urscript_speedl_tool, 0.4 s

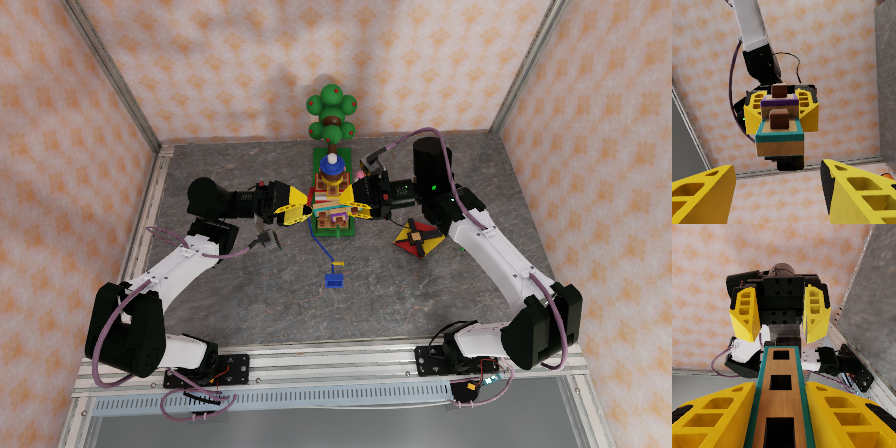R 21 605 418, -99 12 -11, 10 98 19, 31. L -63 613 417, 99 -9 -7, 11 97 21, 53. Camera 956, 0 85 52, 100 0 0

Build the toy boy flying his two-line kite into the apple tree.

speedl(in_tool([0.000, 0.000, 0.000, 0.00, 0.00, 0.00]), a=5) # right
rq_move(255) # right
speedl(in_tool([0.001, -0.001, 0.033, -0.01, 0.02, 0.00]), a=5) # left
rq_move(109) # left
